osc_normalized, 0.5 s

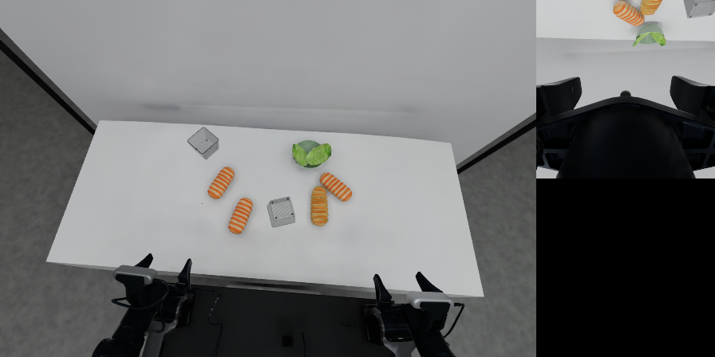R 107 -284 338, 86 12 -50, -12 99 3, 100. L 107 294 322, 85 -9 -52, 5 100 -9, 100. Camera 51 44 1047, 39 2 -92, 7 -100 1

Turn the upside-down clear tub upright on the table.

[0.219, 0.138, -0.147, 0.030, 0.172, 0.150, -1.00, 0.178, -0.112, -0.059, -0.278, -0.040, -0.041, 0.10]
